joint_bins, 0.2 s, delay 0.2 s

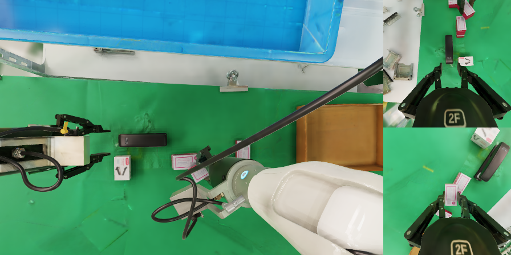R joints 115 -69 -96 78 -86 -73 27, 358 -94 71, -8 15 -99, 88 48 0, 35. L joints -107 54 82 -43 66 79 0, 430 132 95, -1 -53 -85, -100 1 0, 46. Camera 467 -11 679, -1 -9 -100, -2 -100 9

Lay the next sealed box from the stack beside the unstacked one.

127 132 128 127 129 124 94 74 128 128 128 128 128 128 128 123
